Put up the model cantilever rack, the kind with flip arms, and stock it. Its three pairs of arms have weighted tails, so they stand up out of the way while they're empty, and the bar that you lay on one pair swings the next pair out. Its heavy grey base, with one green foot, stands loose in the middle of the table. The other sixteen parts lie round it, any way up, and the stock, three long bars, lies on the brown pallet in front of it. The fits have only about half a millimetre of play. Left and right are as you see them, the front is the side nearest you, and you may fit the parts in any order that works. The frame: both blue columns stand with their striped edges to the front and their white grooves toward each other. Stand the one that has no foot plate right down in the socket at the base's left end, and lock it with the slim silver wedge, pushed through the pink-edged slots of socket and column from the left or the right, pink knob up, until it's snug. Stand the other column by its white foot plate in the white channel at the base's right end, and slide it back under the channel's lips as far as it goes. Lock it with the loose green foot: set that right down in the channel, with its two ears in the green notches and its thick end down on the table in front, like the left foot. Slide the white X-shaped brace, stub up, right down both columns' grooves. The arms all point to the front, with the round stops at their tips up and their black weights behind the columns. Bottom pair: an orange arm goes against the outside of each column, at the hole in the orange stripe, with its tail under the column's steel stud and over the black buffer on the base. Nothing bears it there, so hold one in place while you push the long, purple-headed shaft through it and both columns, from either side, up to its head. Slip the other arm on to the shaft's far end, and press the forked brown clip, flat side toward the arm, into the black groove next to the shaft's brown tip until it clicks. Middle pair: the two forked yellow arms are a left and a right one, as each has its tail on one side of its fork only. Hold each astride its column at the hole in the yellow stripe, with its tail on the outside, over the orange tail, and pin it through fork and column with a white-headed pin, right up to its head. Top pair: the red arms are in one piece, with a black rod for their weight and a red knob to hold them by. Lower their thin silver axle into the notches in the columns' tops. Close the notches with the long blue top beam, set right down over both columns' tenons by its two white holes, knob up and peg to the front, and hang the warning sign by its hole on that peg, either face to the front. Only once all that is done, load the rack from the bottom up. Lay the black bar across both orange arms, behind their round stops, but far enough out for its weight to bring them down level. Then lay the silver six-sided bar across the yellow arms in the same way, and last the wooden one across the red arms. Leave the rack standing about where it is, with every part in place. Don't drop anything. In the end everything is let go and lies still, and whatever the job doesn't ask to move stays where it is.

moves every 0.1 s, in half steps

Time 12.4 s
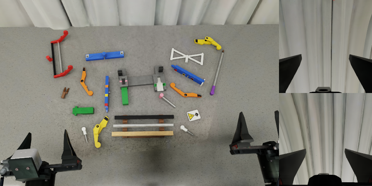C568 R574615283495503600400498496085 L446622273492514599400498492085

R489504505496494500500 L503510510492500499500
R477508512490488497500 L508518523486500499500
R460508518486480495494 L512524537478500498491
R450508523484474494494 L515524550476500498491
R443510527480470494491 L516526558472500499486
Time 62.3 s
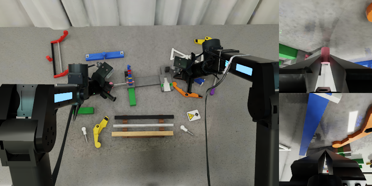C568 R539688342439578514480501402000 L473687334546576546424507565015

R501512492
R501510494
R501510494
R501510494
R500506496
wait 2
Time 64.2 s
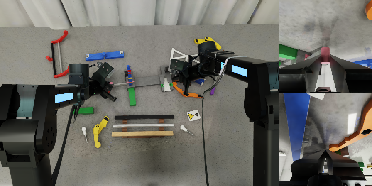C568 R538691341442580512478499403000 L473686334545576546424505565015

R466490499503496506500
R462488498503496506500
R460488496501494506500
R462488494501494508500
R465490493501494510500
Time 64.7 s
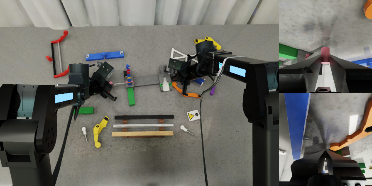C568 R537691341443581514477501403000 L473686334544576547424504565015

R465488491499494510500
R465488491499494510500
R465488491499494510500
R467488491499494510500
R469488491499494510500
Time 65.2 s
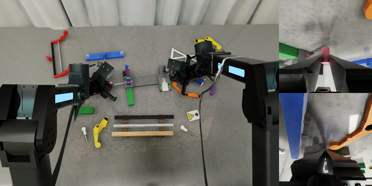C568 R535691341443581514478501403000 L473686334544576547424504565015

R473490493499494510500
R478490494499496510500
R484490496499496510500
R490494497499498506500
R490494499499498506500
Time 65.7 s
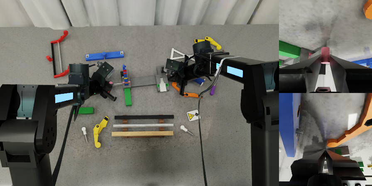C568 R533690341442580513479500402000 L473686334544576547424504565015

R492494499499498506500
R492494499
R492494499
R494496499
R496498500
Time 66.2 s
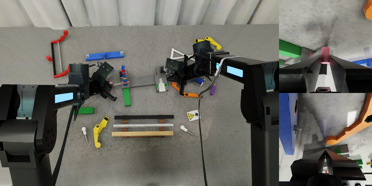C568 R532689340439578512480499402000 L473686334544577547424504565015

hold
R504504500
R504504500
R504504502
R504504502
R504504500
R506504501
R506504503
R502502500500500498500 L504500502
R498500500500500500500 L506500501
R498500500 L508500501
R496500500 L510500503
R496500500 L514500503
R494500499 L516500504
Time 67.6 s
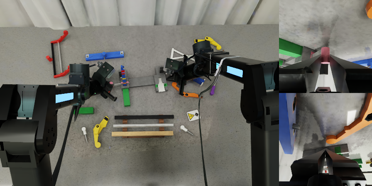C568 R532689340438578512480499402000 L474686334544577547424504565015

R494500499 L516500504
R494500499 L520500504
R492500499 L518500504
R494500499 L518500504
R494498499 L518500504
R494498499 L518498504
R494498499 L518498504
R494498499 L518500504
R494498499 L518500504
R494498499 L518500504
R494498497 L518498504
R494498499 L518500504
R494498499 L518500504
R494498497 L518500504
R494498497 L518500504
R494498499 L512500503
R494498499 L506500503
R494498497 L502500500
R494498497 L502500500
R494498499 L502500500500500500514
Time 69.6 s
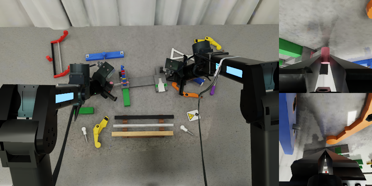C568 R532689340439578512480499402000 L474686334544577547424505565016

R494498497 L502500500500500500514
R494498497 L500502500500500500511
L486508501497496506500
L484510500497494508500
L484510500497494508500
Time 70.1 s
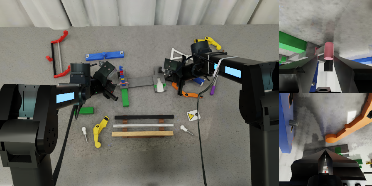C568 R530689340439578512481500402000 L476685334547575547425506566028

L486508501497494506500
L490506499
L494504499
L496502500
hold
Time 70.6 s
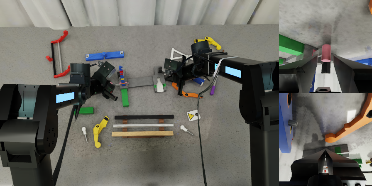C568 R530689340438577512481499402000 L474686334544576547424505564028

hold
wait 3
R518496502 L491488491
R532490501 L484474482
R546480502502504498514 L485466472
R562472508503510492507 L491468467
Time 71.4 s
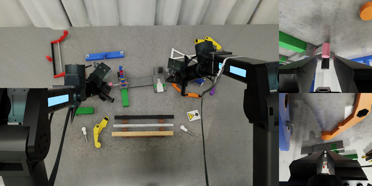C568 R532685338433574510481496402006 L471682330543577547423505563028

R575468513503520488511 L501480448502504498516
R579466514503528486507 L508488435504504498516
R567478515504526484505 L511490451504504498509
R576486520504532482512 L510488483
R587492519502536482512 L508488501506502499500
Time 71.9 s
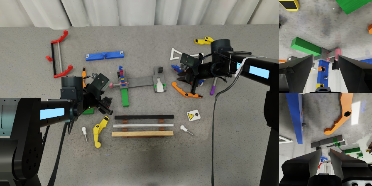C568 R542678338436574519466495406022 L471681319544577546423506563043

R580496522504532484507 L508492503
R574504523504526484500 L508494503
R566512521504524484500 L506492503
R567514519504524484500 L506494503
R560512520504520484500 L506494503
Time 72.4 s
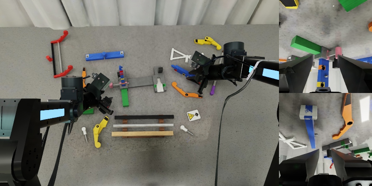C568 R552678339440575528453495412025 L472680319544577547423505564043

R552514519504516484500 L504496500
R547518517502514484500
R545520514502514484500
R545524514502514484500
R545528512502512484500
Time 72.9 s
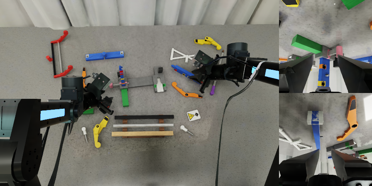C568 R554678341441575531449496414025 L472680319544576547423505564043

R545528512502512484500
R541522512500512484500
R537518510500510484500
R535516509500508484500
R535516507500508484500
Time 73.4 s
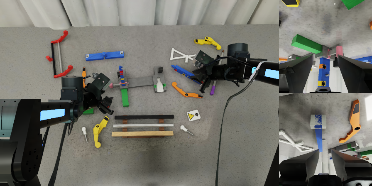C568 R556680342442575532448496415025 L472680319544576547423505564043

R536516505500508484500
R536516505500508484500
R528512505501508488500
R516508504501504492500
R510504505
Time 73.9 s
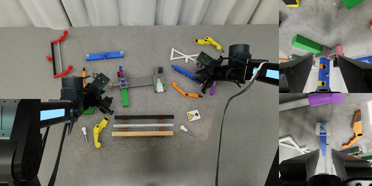C568 R559682342447578533445499416025 L472680319544576547423505564043

R506500505
R502504498
hold
hold
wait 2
R496512504
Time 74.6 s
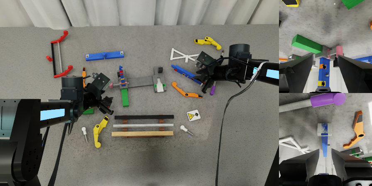C568 R560682342448578534445500417025 L472680319544576547423505564043

R491522507
R489520505
R492516503
R493514505
R496516504
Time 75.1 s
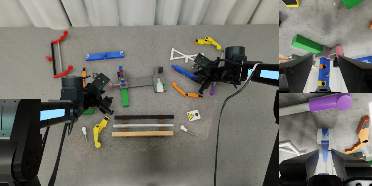C568 R559687343448579534445500416025 L472680319544576547423505564043

R494514503
R494512503
R494514503
R496512502
R498506500500500500474
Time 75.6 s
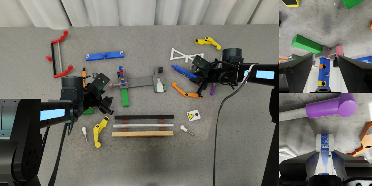C568 R558690344448579534445500416019 L472680319544576547423505564043

R498500500500500500474
R498500502500500500488
R498500500500500500489
R498500500500500502489
R496500500500500502489
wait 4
R504484498 L521498494496502498500
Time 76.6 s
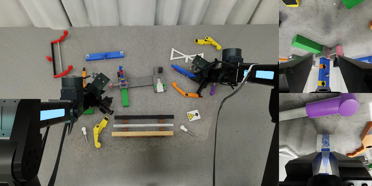C568 R558690344448578534445500416012 L472680319544576547423505564043

R512470499502498500490 L539496488495504493500
R525462494504492498490 L564492478487506487500
R533456495510486499490 L573490475482508482500
R531464493510484499490 L564490478483506484500
R527466487510480499490 L564488482481506484500
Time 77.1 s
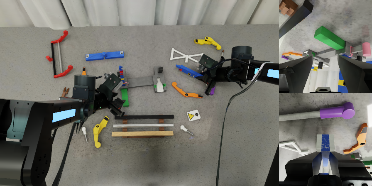C568 R563685342446578532451503413012 L486677315554575538428518567043

R524464480514474497490 L570486481480508482500
R524466482514476497490 L566486480480508482500
R520466480516474498490 L569490477476508482500
R517466473516470498490 L570490479474508479500
R514470479514474499490 L558496480478508482500
